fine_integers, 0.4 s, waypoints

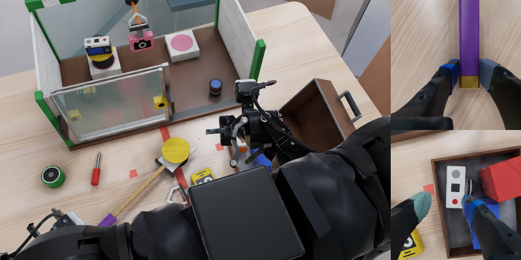R 277 -156 86, 45 -10 -89, -25 -97 -2, 37. L 166 229 25, 29 -52 -80, -88 -47 -2, 20. Camera -51 66 787, 45 -16 -88, -34 -94 0
27727,-15631,8561,29866,-3936,7343,3673,16609,22887,2496,23327,-14051,7810,1988

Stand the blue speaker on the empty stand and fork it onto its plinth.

23966,-16628,9718,31189,-2988,3528,6030,16634,22882,2508,23328,-14047,7827,683
